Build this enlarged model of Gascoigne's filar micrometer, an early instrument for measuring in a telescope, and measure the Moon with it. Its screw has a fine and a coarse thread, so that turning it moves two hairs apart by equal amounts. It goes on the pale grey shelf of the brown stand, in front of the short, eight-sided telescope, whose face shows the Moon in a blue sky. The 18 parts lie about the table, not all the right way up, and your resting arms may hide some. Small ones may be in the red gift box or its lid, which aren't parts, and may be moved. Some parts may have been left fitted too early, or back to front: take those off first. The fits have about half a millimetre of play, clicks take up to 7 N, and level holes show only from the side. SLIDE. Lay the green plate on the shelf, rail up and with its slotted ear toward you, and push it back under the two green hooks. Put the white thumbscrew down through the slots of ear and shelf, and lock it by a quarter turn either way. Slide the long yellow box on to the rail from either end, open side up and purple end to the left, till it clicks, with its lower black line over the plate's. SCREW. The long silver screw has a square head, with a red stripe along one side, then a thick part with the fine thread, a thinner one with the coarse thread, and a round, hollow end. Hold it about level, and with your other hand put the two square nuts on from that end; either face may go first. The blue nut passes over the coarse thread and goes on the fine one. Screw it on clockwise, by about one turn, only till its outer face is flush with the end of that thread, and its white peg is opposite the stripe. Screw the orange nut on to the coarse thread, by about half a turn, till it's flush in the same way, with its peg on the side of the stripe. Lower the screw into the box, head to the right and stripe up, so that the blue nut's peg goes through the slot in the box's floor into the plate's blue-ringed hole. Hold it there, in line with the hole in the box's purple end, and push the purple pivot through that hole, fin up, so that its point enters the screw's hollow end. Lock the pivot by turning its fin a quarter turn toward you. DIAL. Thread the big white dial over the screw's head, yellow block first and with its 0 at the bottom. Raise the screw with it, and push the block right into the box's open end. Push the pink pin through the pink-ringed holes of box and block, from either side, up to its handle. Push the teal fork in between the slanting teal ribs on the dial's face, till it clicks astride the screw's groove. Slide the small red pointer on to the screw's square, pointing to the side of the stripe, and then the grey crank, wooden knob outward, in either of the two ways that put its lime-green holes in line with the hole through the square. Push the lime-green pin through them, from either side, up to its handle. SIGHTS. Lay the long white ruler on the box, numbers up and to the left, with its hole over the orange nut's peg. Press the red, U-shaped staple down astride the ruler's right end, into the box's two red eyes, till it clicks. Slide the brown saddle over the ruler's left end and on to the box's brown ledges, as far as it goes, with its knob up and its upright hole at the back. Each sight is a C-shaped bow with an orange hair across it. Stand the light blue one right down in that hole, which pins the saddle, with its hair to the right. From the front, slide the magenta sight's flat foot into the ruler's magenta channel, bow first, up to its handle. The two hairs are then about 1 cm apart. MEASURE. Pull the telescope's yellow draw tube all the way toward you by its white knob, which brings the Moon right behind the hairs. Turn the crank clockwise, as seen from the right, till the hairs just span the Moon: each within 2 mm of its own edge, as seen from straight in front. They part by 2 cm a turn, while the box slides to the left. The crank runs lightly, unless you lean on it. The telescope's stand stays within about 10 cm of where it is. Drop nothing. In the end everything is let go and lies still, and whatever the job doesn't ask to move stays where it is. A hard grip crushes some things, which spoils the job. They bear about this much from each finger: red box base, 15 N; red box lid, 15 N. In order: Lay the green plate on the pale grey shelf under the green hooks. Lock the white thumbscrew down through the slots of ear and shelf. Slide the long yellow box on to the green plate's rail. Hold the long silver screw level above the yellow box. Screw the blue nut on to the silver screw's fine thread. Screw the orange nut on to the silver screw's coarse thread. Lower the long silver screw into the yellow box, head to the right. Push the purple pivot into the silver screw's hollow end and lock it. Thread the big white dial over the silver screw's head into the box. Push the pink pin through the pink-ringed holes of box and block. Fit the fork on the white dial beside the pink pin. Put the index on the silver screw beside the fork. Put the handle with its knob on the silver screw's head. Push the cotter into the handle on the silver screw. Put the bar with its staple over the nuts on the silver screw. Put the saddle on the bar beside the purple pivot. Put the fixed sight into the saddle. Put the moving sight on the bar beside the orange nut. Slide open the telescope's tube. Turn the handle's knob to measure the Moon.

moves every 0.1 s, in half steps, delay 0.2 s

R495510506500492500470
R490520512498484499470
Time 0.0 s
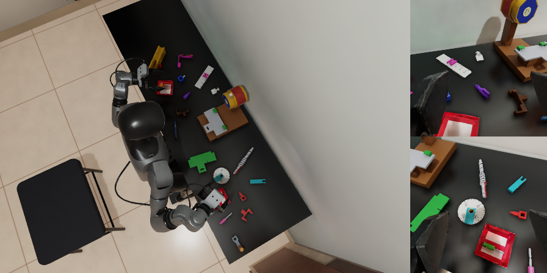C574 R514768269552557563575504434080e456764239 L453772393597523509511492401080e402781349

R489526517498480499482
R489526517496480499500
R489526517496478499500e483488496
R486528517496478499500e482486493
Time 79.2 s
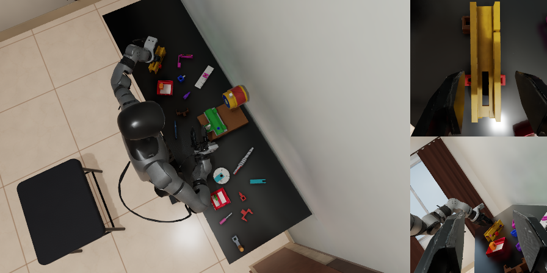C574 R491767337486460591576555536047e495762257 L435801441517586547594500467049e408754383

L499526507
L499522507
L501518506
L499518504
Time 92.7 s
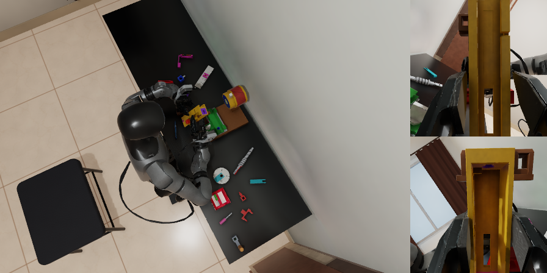C574 R490763348487460591576555535035e496765264 L487766349557470423424445465045e417779370

L465478552
L464440553
L474442538
L487464516
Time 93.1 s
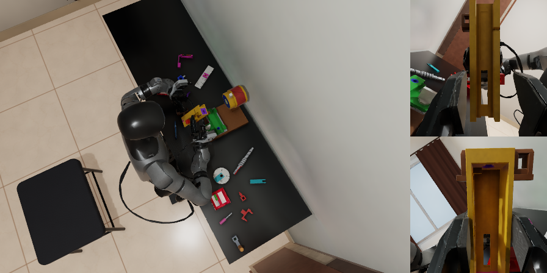C574 R490763348486460591575555536035e496765264 L480765358558472423425444464045e414775372

L496488505
L497494503
L499498504
L500498503
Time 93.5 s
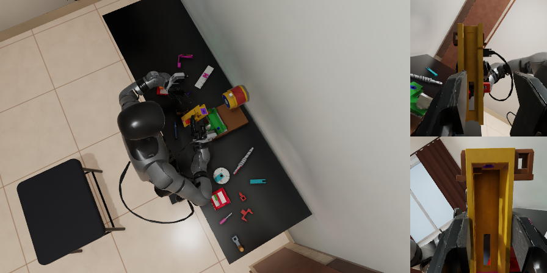C574 R490763348486460591575555536035e496765264 L479760360557471423424445465045e412773374

hold
L503508500507496501500e496498499
L511536496526486506500e485496496
L516570493552474512500e471490492
L519592492575466512500e459486487
L517590495589464505500e453480485
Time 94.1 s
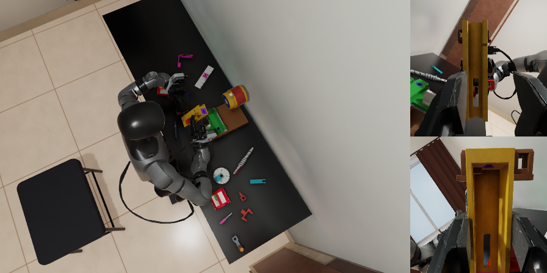C574 R490763348486460591575555536035e496765264 L479764360562478425428446457045e410772374

L514568499592466495500e454478483
L510540498585474484500e459478484
L508516494569482479500e467480486
L505502491547490484500e478486492
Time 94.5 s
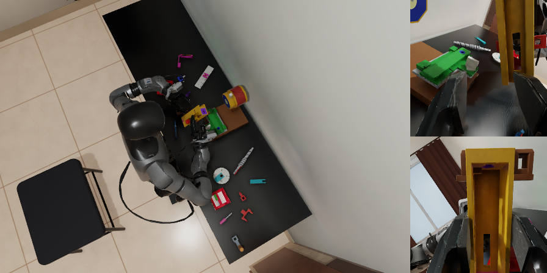C574 R490763348486460591575555536035e496765264 L481778359577515438443473422045e402769371

L504498493524496489500e490492497
L501500496511500496500
hold
L498504499
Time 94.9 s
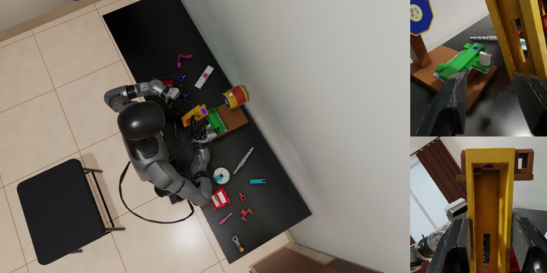C574 R490763348486460591575555536035e496765264 L482779358582523448446498416045e399766370

L498504499
L498504499
L498504499
hold
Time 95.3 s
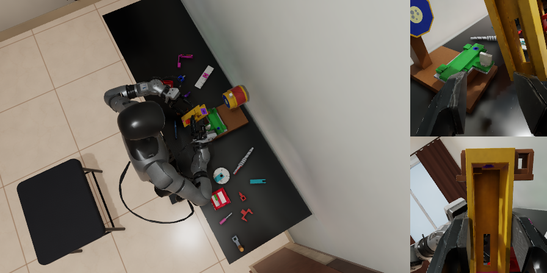C574 R490763348486460591575555536035e496765264 L482779358582524448446499416045e399766370

hold
L505518497
L511532493
L512538494
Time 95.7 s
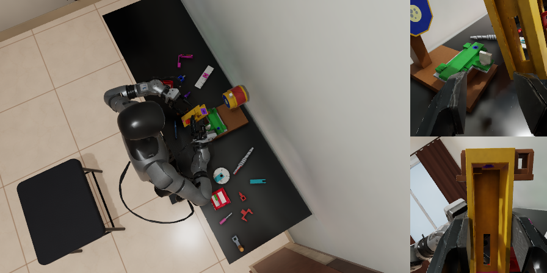C574 R490763348486460591575555536035e496765264 L482780358582524447446500416045e399766370

L509536495
L506530492
L505524494
L505520497
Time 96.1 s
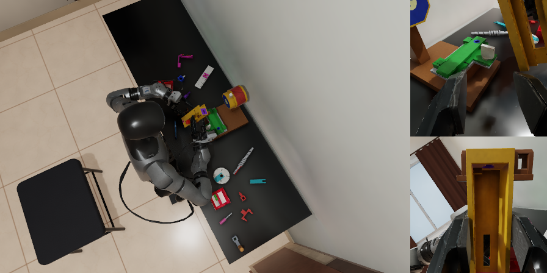C574 R490763348487460591576555535035e496765264 L484785357582524448447500415045e400769369

L505516497
L505512497
L503512497
L503512497
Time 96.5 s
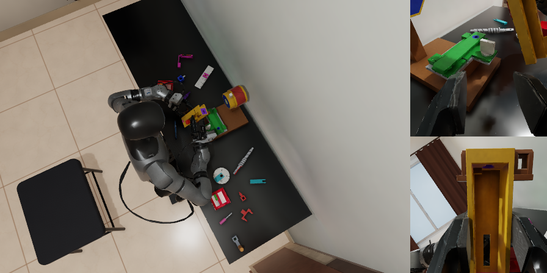C574 R490763348487460591575555536035e496765264 L485788357582524448446500416045e402771368

L504510498
L504506498
hold
hold
